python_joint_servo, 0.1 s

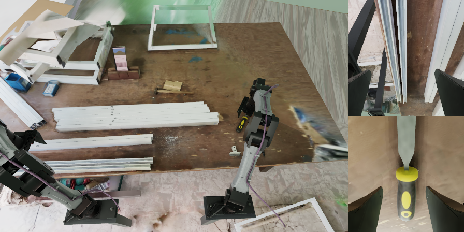R joints -20 139 122 -63 2 13, 450 -473 30, 14 -9 -99, -55 -84 0, 57. L joints 49 102 98 -86 0 -41, 213 522 177, 1 0 -100, 100 1 1, 86. Camera -120 -45 978, 53 -2 -85, -3 -100 1
right.servo_j([-0.352, 2.425, 2.131, -1.107, 0.036, 0.227])
right.gripper.move(0.057)
left.servo_j([0.862, 1.780, 1.719, -1.498, 0.005, -0.715])
left.gripper.move(0.086)

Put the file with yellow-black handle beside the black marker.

right.servo_j([-0.351, 2.440, 2.083, -1.056, 0.039, 0.231])
right.gripper.move(0.058)
left.gripper.move(0.087)
